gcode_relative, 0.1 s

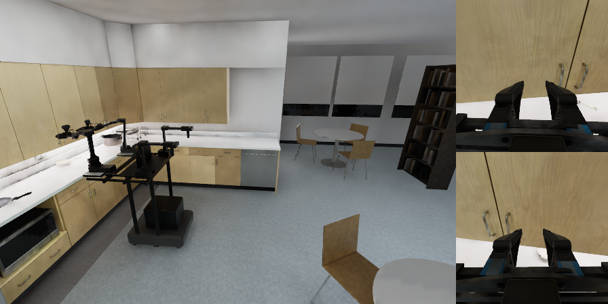R 488 -149 499, 99 14 -6, 14 -99 1, 40. L 494 130 500, 99 -14 -6, -14 -99 1, 40. Camera -1610 2239 1136, 10 -94 -33, -99 -11 0

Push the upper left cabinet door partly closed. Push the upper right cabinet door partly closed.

M2
